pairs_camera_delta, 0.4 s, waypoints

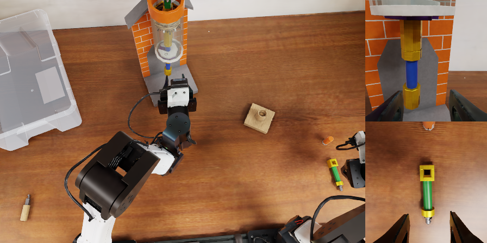R 452 130 813, -3 12 99, 99 -13 5, 35. L -21 -118 846, -9 -93 36, 100 -9 1, 41. Camera 893, 0 -37 -93

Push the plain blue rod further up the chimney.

R: position x=+0 y=+0 z=+0 rotation rx=-0.2 ry=-0.4 rz=-0.1 grip=+1 | L: position x=-13 y=+16 z=+19 rotation rx=-3.3 ry=+1.7 rz=+8.1 grip=+1
